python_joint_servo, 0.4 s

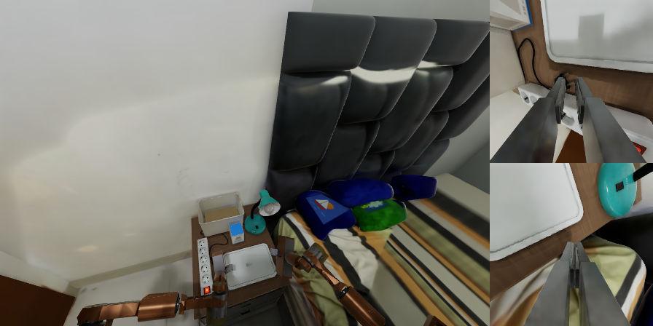R joints 114 -89 -110 -83 1 59 -42, 519 -177 70, 52 15 -84, 85 -20 49, 0. L joints 56 99 -19 -74 10 85 -12, 450 103 63, 48 10 -87, -84 -21 -49, 9. Base. Camera 160 2 938, 78 -2 -62, -2 -100 1
right.servo_j([1.994, -1.560, -1.926, -1.456, 0.013, 1.021, -0.734])
right.gripper.move(0.000)
left.servo_j([0.977, 1.731, -0.340, -1.290, 0.179, 1.482, -0.214])
left.gripper.move(0.009)
base.move(0.000, 0.000, 0.000)

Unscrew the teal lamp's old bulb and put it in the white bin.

right.servo_j([1.815, -1.708, -1.692, -1.534, -0.029, 0.756, -0.327])
left.servo_j([0.944, 1.751, -0.483, -1.432, 0.143, 1.571, -0.306])
left.gripper.move(0.019)
